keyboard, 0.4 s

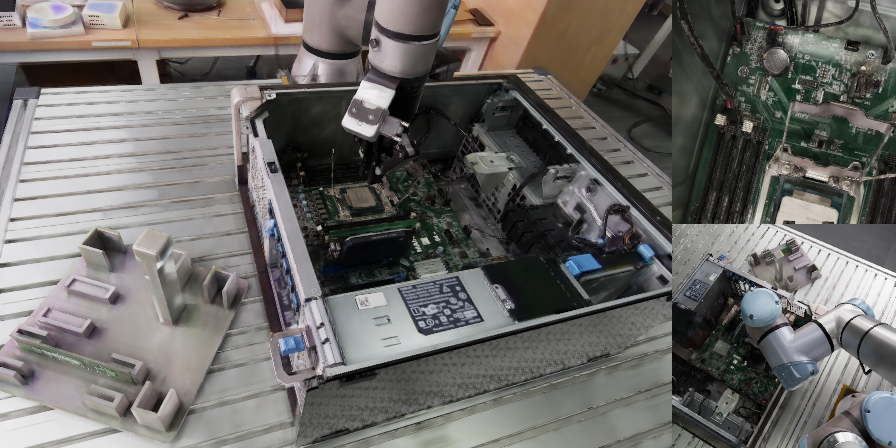R 106 404 484, 0 100 0, 51 0 -86, 18. Camera 489, 10 73 68, 99 -13 0

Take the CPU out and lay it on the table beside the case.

> a3 f4 s1 e5 z40
